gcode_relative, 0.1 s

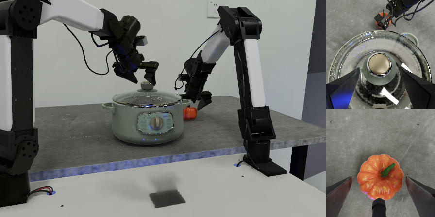R 465 -292 45, 55 1 -84, 2 -100 0, 89. L 302 -61 194, 44 -53 -73, -77 -64 0, 70. Camera -613 173 334, 92 -30 -24, -31 -95 0

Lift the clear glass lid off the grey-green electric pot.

T1 G91 G1 X3.6 Y0.1 Z-4.9
T2 G91 G1 X2.8 Y-2.8 Z-3.7 A0.0 B0.0 C0.0 S69.0
